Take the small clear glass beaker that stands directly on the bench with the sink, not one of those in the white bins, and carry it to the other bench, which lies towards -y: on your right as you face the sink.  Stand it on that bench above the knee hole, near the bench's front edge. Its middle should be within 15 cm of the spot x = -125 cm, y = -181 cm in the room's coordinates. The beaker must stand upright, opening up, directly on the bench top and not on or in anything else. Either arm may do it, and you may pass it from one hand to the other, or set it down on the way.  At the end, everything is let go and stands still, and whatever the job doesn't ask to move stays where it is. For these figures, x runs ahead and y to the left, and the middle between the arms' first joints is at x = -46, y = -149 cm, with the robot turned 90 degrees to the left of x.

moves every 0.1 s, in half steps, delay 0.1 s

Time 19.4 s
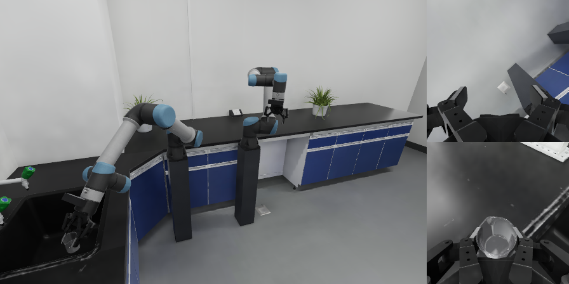C523 R367665397471571435409500540042 L597614588499600499409500541085

hold
hold
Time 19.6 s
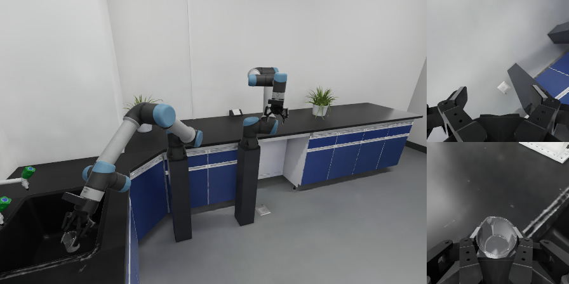C523 R367665397471571435409500540042 L597614588499600499409500541085

R500504500
R500504500
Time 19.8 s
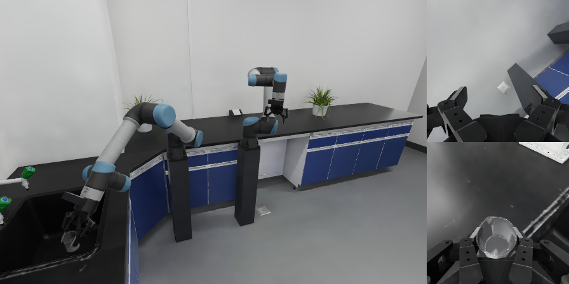C523 R367665397471571435409500540042 L597614588499600499409500541085

R500504500
R500504500
R500504500
R500504500
R500504500
R500504500
R500504500
R500504500
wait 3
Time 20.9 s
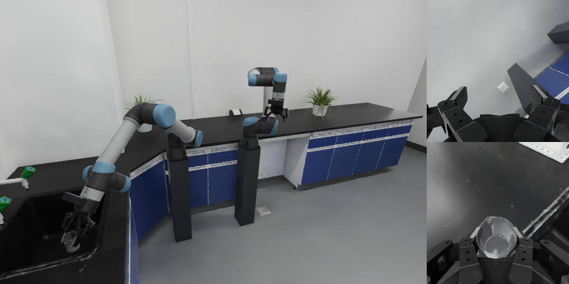C523 R367665397471571435409500540042 L597614588499600499409500541085

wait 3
R515492500
R558474504500494500490
R625446515500486500490
